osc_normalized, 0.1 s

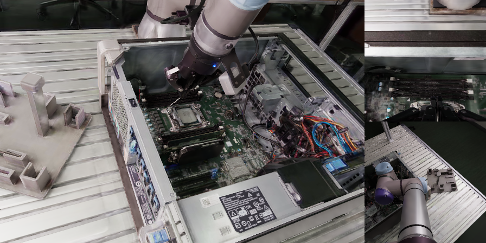R 298 -60 76, -26 -1 -97, -1 100 -1, 0. Camera 696 -316 491, -55 39 -74, 36 91 21

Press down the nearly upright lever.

[0.004, 0.013, -0.027, 0.000, 0.000, 0.000, 1.00]
